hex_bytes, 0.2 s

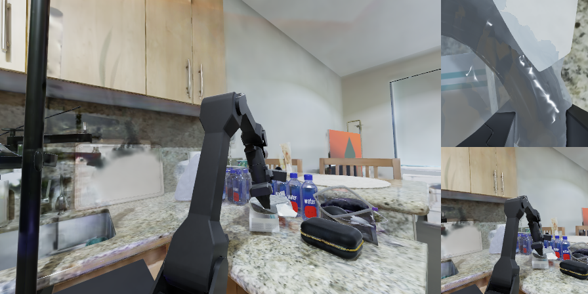R 150 180 543, 21 98 -7, -30 0 -96, 18. Camera 274, 0 -4 100, 100 3 0

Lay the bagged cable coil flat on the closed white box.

6F1737806800800800FFF
